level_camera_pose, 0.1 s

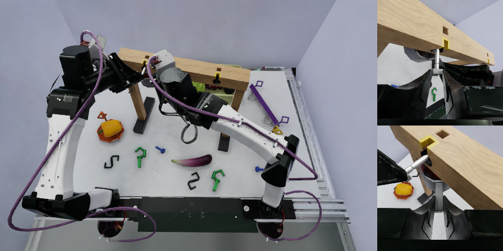R -91 586 503, -50 27 82, 85 -4 53, 14. L -153 537 493, 53 34 78, 70 -70 -17, 22. Camera 944, 1 86 51, 100 -1 0
R477647376450527582585496553014 L462634373553534578570430483022

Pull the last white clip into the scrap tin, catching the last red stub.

R477646376450527582585496553000 L461638369555538575569430485017
